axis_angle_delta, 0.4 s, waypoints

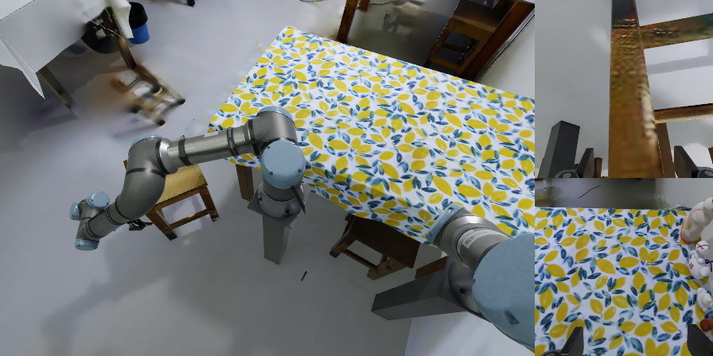R 370 -226 1163, 50 -1 -87, 2 -100 3, 87. L -184 899 298, 48 -51 -71, 73 68 0, 70. Camera -374 164 1557, 44 22 -87, 45 -89 0

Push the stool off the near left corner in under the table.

right gripper: 8.8
left position: 0.4 -1.2 -0.8; rotation: -0.01 0.00 1.00 10.2; gripper: 5.6
